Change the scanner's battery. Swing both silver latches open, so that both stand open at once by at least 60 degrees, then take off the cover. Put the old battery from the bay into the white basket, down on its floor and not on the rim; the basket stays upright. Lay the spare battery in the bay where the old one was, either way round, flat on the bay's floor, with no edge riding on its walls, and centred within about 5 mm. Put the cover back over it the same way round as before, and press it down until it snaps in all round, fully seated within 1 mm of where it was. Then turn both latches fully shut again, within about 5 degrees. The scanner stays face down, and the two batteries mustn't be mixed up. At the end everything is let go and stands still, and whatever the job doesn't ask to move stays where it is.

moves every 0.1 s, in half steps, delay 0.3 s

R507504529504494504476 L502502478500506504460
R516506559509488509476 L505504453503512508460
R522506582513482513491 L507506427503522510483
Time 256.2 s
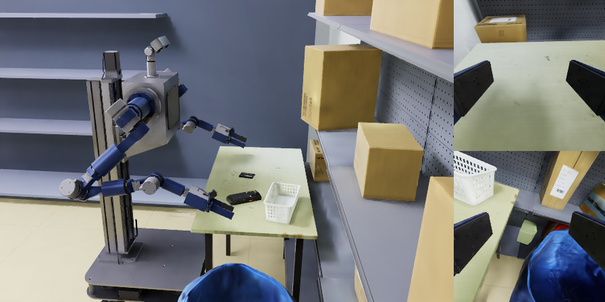C520 R507686595591539488499473404086e365666598 L526685794592538490488501401086e385668812

R526508600515478513500 L507506409503528512495
R529508606515476513500 L510506401503530512500
R529508606517476510500 L512506396501532510500
R527508606515478509500 L512504396501534506500e597516543
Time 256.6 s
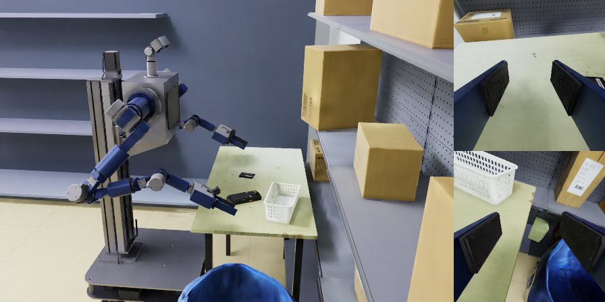C520 R511689611588547503513481403064e374670596 L527686780586545478474503404047e395671818

R525510606513478511500 L510504397500534504500e600510538
R525510606511482509500 L510504397498534504500
R525512606509486507500e553522569 L512504394496534502500
R523514606505490508500 L512504394496534498500
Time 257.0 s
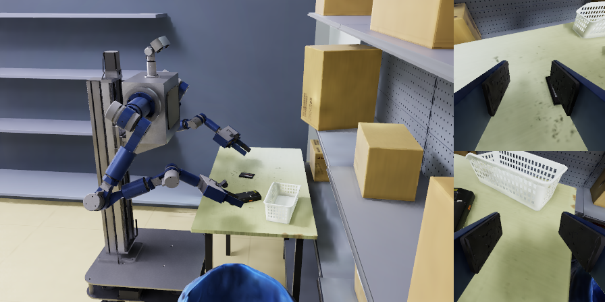C520 R515692631582553521530492405063e386675597 L529687760577550459453501412046e411675825

R523514606503494508500 L512502394494534497500
R521514606501496508500 L510502397492534497500
R521514606499496508500 L512502396491532495500
R517512593501496506500 L512502394489532493500
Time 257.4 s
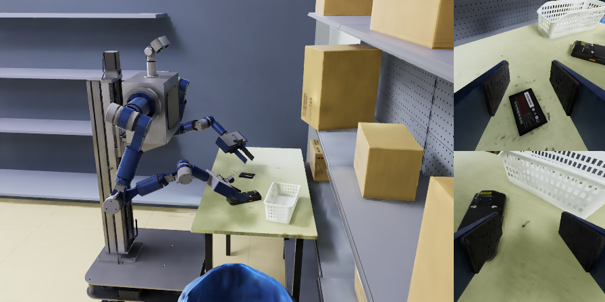C520 R519697653576558531539498408063e397679611 L530689737563549440432498427046e431675829

R513508575501498506500 L510500395489532491500
R508500541 L512498396487530489500
R505492512 L512498398485528487500
R504494502 L510502421487520489500
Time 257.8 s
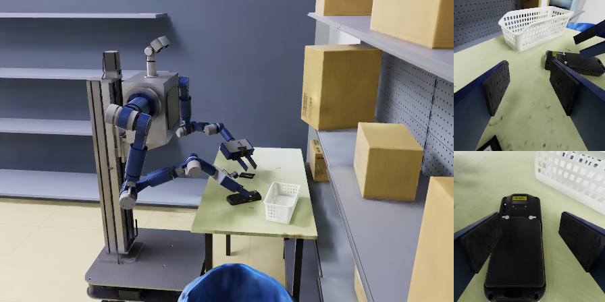C520 R523702675570564531542498409063e403679629 L531691711545542421414497450046e452671828

R502494504 L509506445491512493500
R502494504 L505516471496506496500
R502494504 L503524492
L504512498
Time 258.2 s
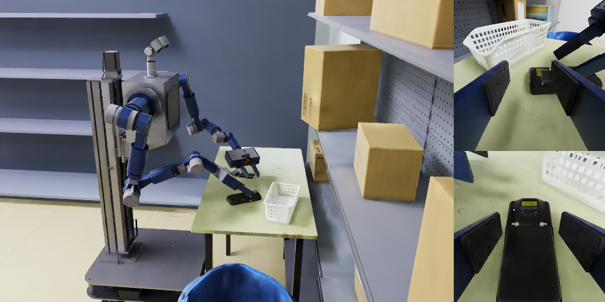C520 R523701677570564532542499409063e405678632 L533693695535532412407500463046e465667825

L502498496
L502494496e495506492
L504496498
L502498498
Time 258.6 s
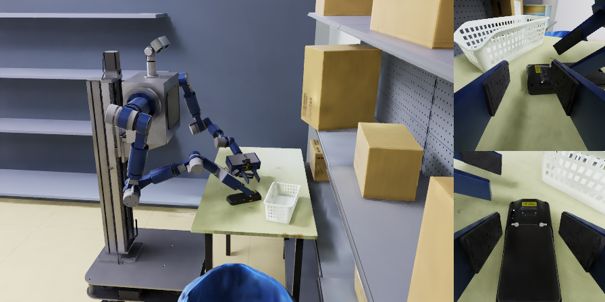C520 R523701677570563532542499409063e405678632 L533697693533531411406500465046e468666823

L502496498
hold
hold
hold
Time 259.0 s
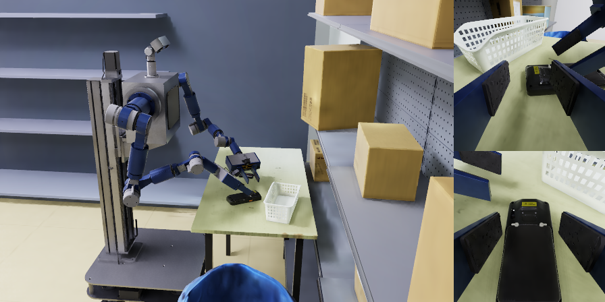C520 R523701677570563532542499409063e405678632 L533697693533531411406500465046e468666823

hold
hold
R506506503500500500483 L506506481500502500460
R513510507500502500483 L514512462500502500460
R511510505500502500493 L516510458498502500478
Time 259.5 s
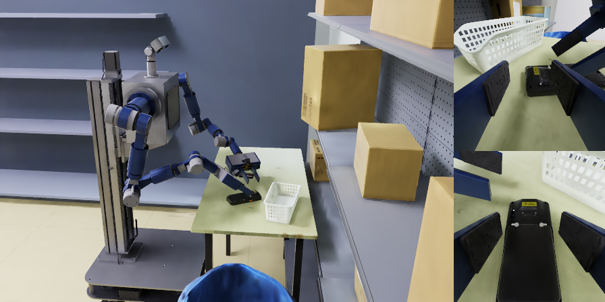C520 R523701677570563532542499409063e405678632 L533697693533531411406500466046e469666821

R509508505 L516510456498502500493
R504504504 L509514471
L501516486
L494518497
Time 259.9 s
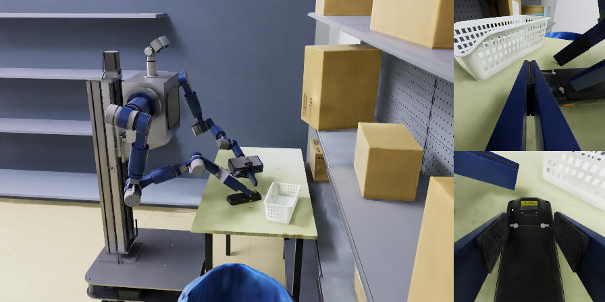C520 R525703678570564531541499409047e406678633 L536700685532530410406500467000e473665816

L490518503
L494510503e485510495
Le489508495
hold
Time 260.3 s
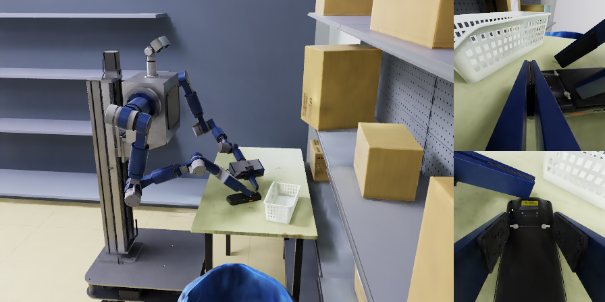C520 R525704678570564531541499409047e406678633 L535702682532529410406500467000e474665813

hold
hold
R502500502 L498506502
R506502503 L496510502
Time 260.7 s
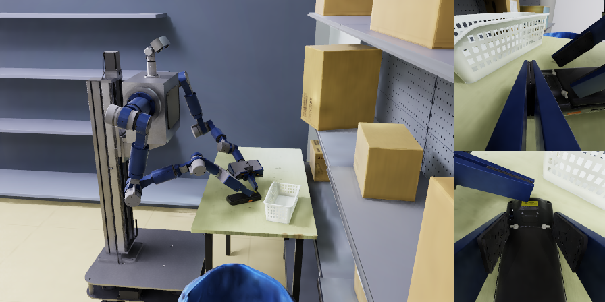C520 R525704678570564531541499409047e406678633 L535702682532529410406500467000e473666813

R504504504 L496512502
R504504502 L496512502
R504504502 L496510502
R506502503 L498506502
R508502503 L498506502
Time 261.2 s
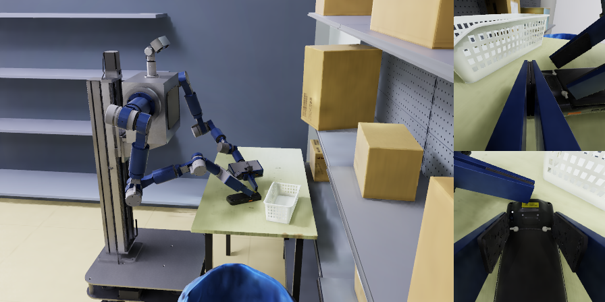C520 R526704678570564531541499409047e407678634 L535702682532527409406500466000e473666813

R508502503 L496508502
R508502503 L498508502e483512492
R508502503 L498508502e481514490
R502500502 L498498498
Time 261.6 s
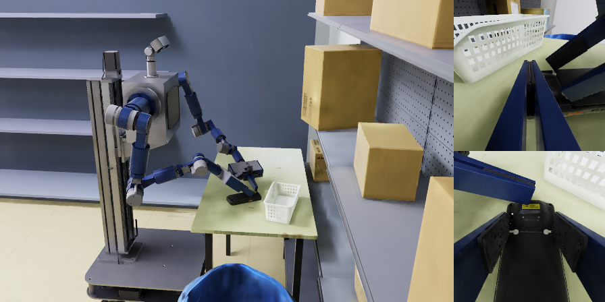C520 R528704679570564532541499409047e408678634 L535702682532527409406500466000e472667813

R498496498 L502488496
L500494498
hold
Le493506495
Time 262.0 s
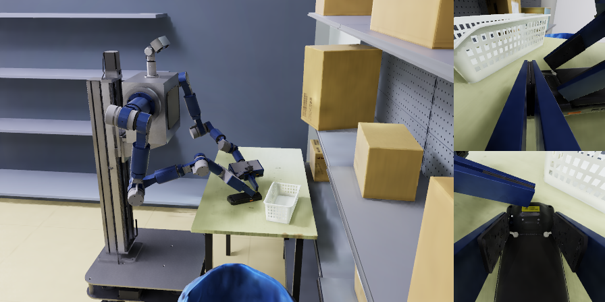C520 R529704680571563532541499409047e409678634 L536702683532529410406500466000e470668811

Le493506493
hold
hold
hold
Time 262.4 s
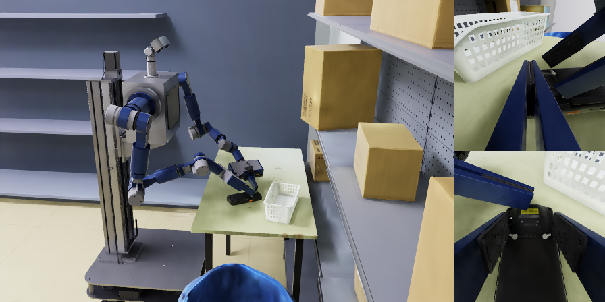C520 R529704679571563531541499409047e409678634 L535702682532529410406500467000e469669811

R500500500500500500512 L498508502
R500500498500500500512 L496514502
R500504500 L496512502
R498508502 L496514504
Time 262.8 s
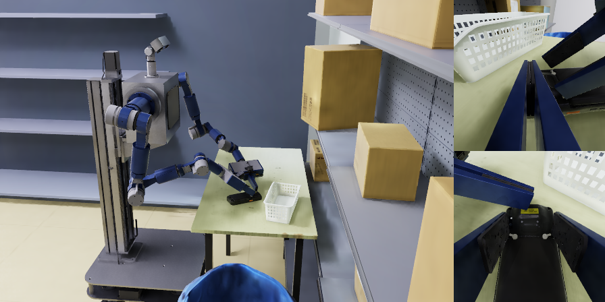C520 R529704679571563531541499409055e409678634 L535702682532529410406500466000e469669811

R500506502 L496512504
R500504500 L498508502e479514488
R500502500500500500479 L498508502e479514486
R500502500500500500479 L496508500
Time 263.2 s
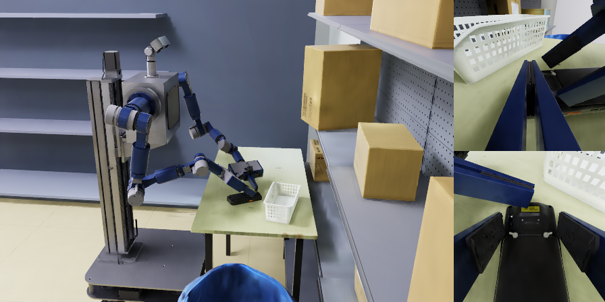C520 R529705679571564531541499409058e408678634 L536702682533527409406500466000e469669811

R500500500500500500485 L496508502
R500500500500500500486 L496508502
R500500500500500500486 L498508502
R502500502 L496508502
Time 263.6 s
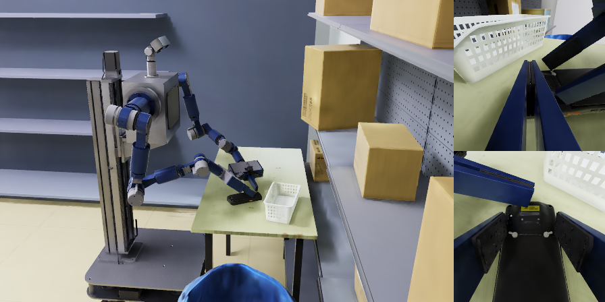C520 R529705679571563531541499409052e408678634 L536702682533527409406500466000e467670810

R504498504 L496508502
R506498503 L498508502
R508500501 L496508502
R504500502 L500496498e484510485
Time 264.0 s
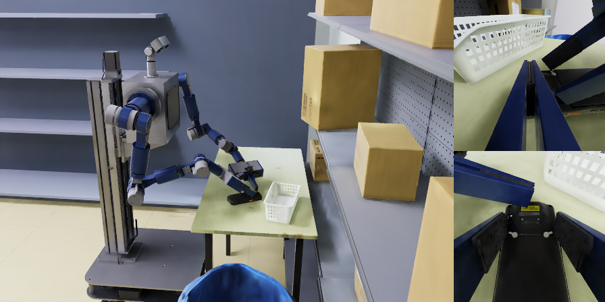C520 R529705680571563531541499409052e409678634 L536702683533527410406500466000e467670810

R500500502500500500487 L504486496e482512478
R500500500500500500493 L500494498
R500500500500500500495
R500498500500500498495
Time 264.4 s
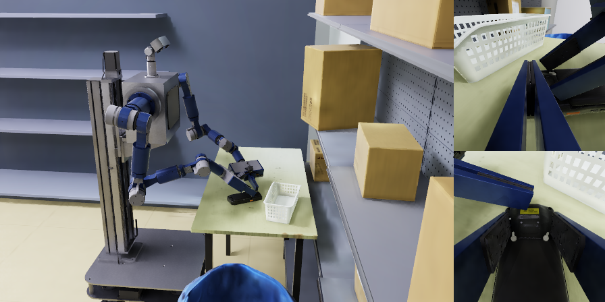C520 R530705680571563531541500409042e410677635 L536702683532529410406500466000e465671808

hold
R502500500500500500506
hold
R500500498500500500514
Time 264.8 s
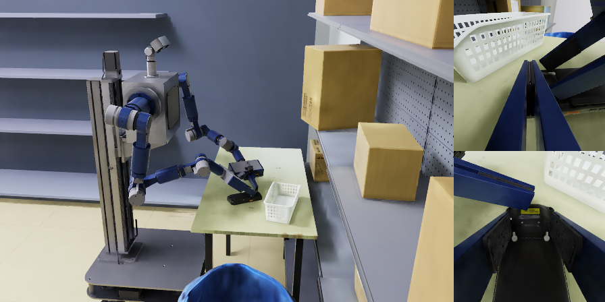C520 R530705680571563531541500409042e409677635 L536702683532529410406500466000e464672808

R500500500500500500508
hold
hold
hold
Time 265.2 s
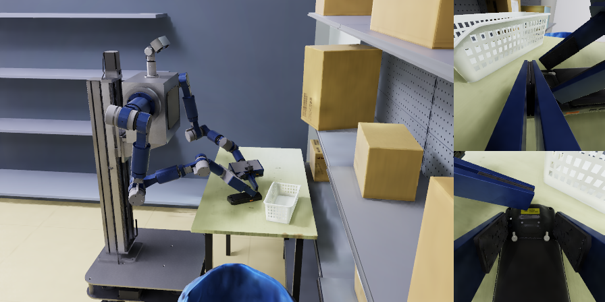C520 R530705680571563531541500409052e409677635 L536702683532529410406500466000e464672807

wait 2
R496482498497500506500
R490464497493500513500
R485472493489500527522
R483488492484500538522
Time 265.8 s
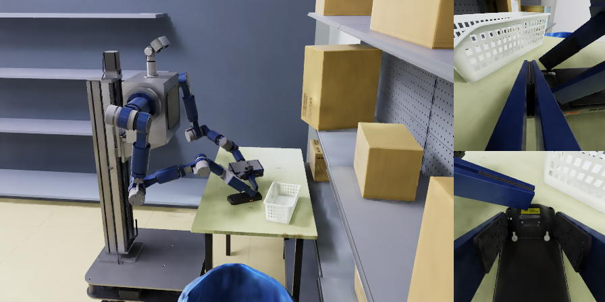C520 R530705680570564531541500409051e411677636 L536702683532529410406500466000e464672807

R483492494482500540506
R483496494482500542500
R483496492482500540500
R483496492482500540500
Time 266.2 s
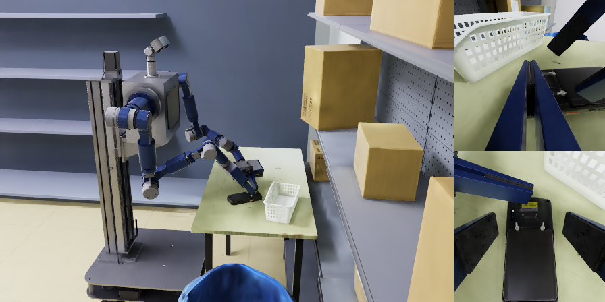C520 R525701678550584522541499409072e426671646 L536702683532529410406500466000e464672807

R483496492482500540500
R483494492482502540500
R485496493485502534500
R490498497488500525500
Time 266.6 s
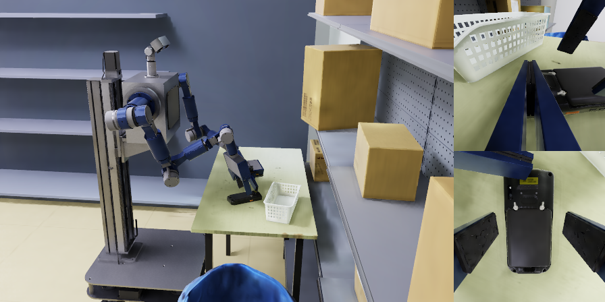C520 R521701676521597509541499409072e444661653 L536702683532529410406500466000e464672807

R496508496493500515500
R498516498497500506500
R498518500
R500518500
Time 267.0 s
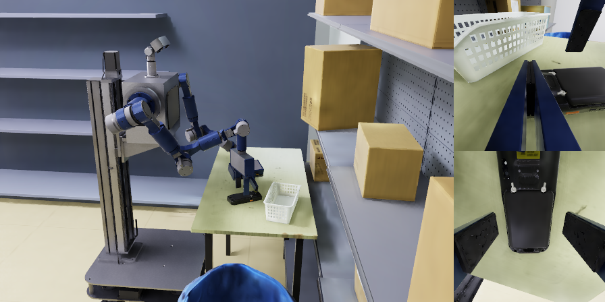C520 R519701675501600500541499409072e455652656 L536702683532529410406500466000e464672807

R500512500
hold
hold
hold
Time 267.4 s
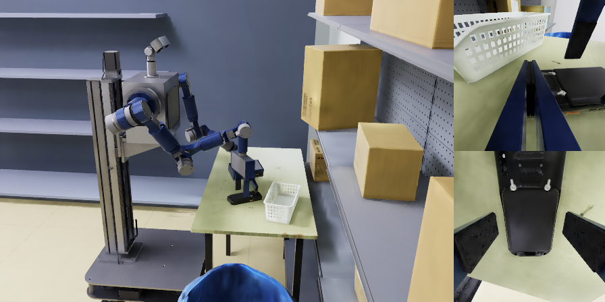C520 R518704675500600499541499409072e455652656 L536702683532529410406500466000e464672807

R502506500
R502514500
R500518500
R498518500
R498510500
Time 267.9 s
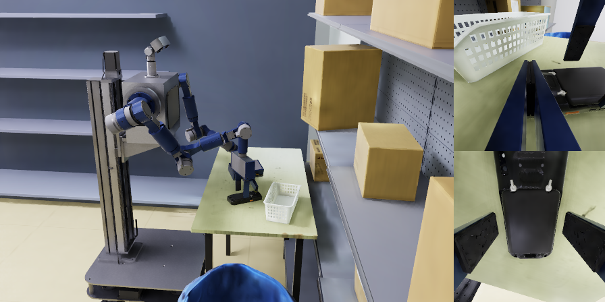C520 R519705675500600499541499409072e455652656 L536702683532529410406500466000e464672807

hold
hold
hold
R500500500500500500480
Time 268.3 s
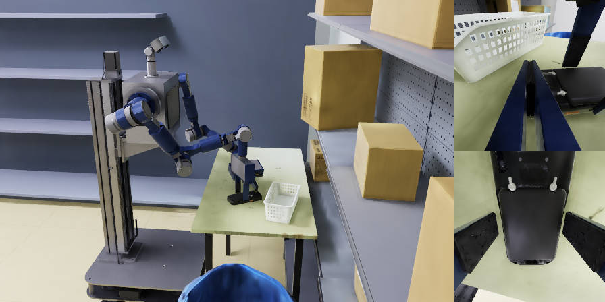C520 R518708675500600499541500409072e454653656 L536702683532529410406500466000e464672807

R500500500500500500480
R500500500500500500487
R500500500500500500487
R500500500500500500487
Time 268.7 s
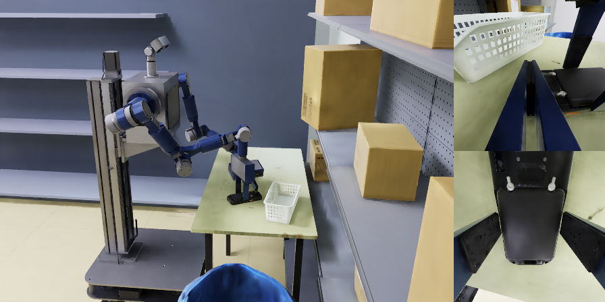C520 R518708675500600499541499409066e454653656 L536702683532529410406500466000e464672807

R500496500503500494490
R500492500505500489490
R500492500505500489490
R500490500507500487490
R502486500502500496490
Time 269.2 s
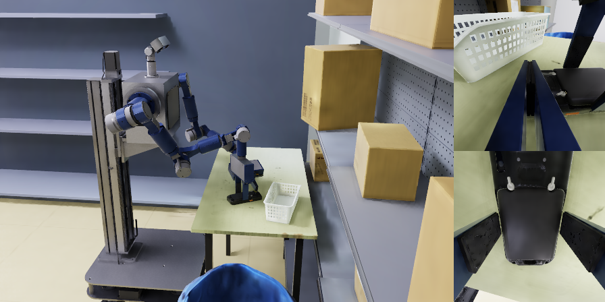C520 R518708675504600501540500408066e452655655 L536702683532529410406500466000e464672807

R502484502497500506490
R506474503495500513490
R508466503493500515490
R508478501495500509490
